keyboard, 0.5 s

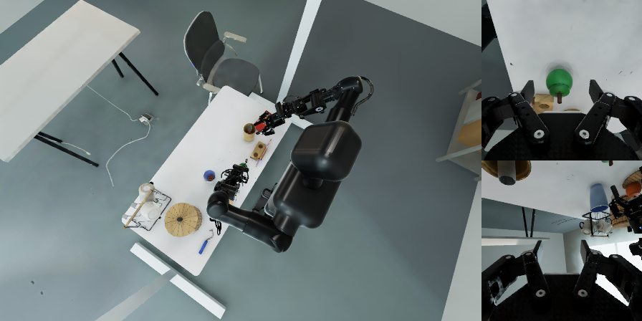R 91 1016 506, -84 51 -19, 17 -10 -98, 57. L -13 1207 283, 14 91 40, -93 -2 37, 80. Camera 1297, 0 95 30, 100 0 0

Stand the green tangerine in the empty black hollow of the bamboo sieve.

L> d12 f5 w23 q3
